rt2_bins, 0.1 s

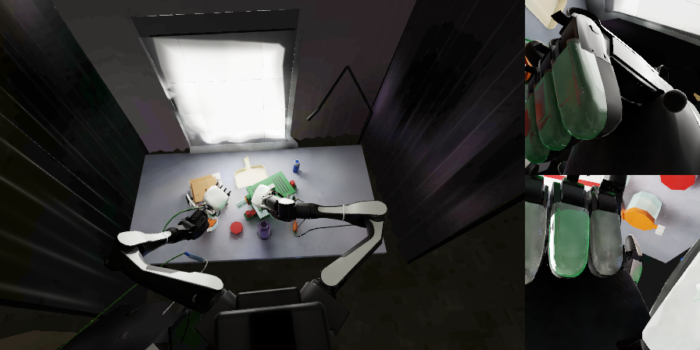R 355 -43 163, -34 16 -93, -76 -63 17, 76, tips 46 121 72, 46 20 77, 23 73 8, 36 71 -7, 49 71 -22. L 414 181 143, 15 -28 -95, 76 -58 30, 73, tips 23 -121 78, 25 -22 83, 18 -73 13, 35 -70 1, 50 -70 -13. Camera -133 8 1280, 51 -2 -86, -9 -100 -2

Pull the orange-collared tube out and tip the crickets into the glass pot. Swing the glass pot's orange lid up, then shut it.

0 130 131 129 126 127 128 63 128 128 128 128 128 128 128 128 128 128 128 128 128 128 128 127 129 128 129 127 127 67 128 128 128 128 128 128 128 128 128 128 128 128 128 128 128
